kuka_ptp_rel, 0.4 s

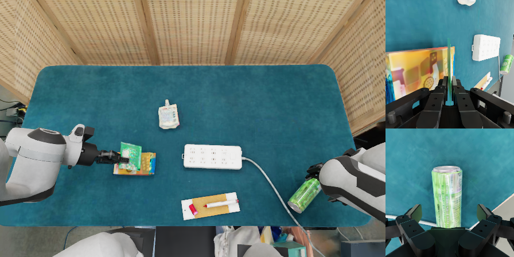R joints 6 -13 -45 -164 -16 145 -24, 258 -430 90, -12 9 -99, -70 -71 2, 85. L joints 34 3 -7 -157 -52 122 24, 311 259 86, 4 -74 -67, 4 -67 74, 6. Camera 146 -6 854, 37 3 -93, 7 -100 0

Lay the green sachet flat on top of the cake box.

R: PTP_REL {A1 0.63, A2 0.26, A3 -0.60, A4 0.28, A5 -0.13, A6 -0.25, A7 -0.13}
R: GRIP(85.0)
L: PTP_REL {A1 0.01, A2 -0.03, A3 0.02, A4 0.10, A5 0.09, A6 -0.10, A7 -0.13}
L: GRIP(0.3)
